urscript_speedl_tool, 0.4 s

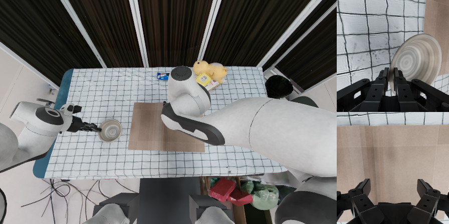R 43 712 292, 1 100 -1, 100 -1 -6, 75. L -384 754 203, 49 87 1, 87 -49 -3, 9. Camera 842, 0 93 38, 100 0 0

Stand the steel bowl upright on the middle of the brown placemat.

speedl(in_tool([-0.012, 0.114, -0.006, 0.00, 0.01, 0.00]), a=5) # right
rq_move(31) # right
speedl(in_tool([0.002, 0.000, 0.000, 0.00, 0.00, 0.00]), a=5) # left
rq_move(255) # left
